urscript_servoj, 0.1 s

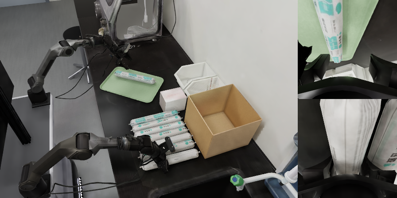R joints -5 143 -118 7 43 -8, 592 -339 16, 48 3 -88, 1 100 4, 41. L joints 17 136 -120 -33 53 65, 588 384 108, 57 -28 -78, 54 84 9, 68. Camera 336 -886 1039, 21 68 -70, 96 -29 0
servoj([-0.0811, 2.4994, -2.0511, 0.1194, 0.7574, -0.1339]) # right
rq_move(135) # right
servoj([0.2939, 2.3746, -2.0941, -0.5713, 0.9184, 1.1395]) # left
rq_move(59) # left

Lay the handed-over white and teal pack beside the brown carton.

servoj([-0.0799, 2.4976, -2.0428, 0.0817, 0.7013, -0.1326]) # right
rq_move(178) # right
servoj([0.2944, 2.3857, -2.0717, -0.5822, 1.0098, 1.1598]) # left
rq_move(61) # left
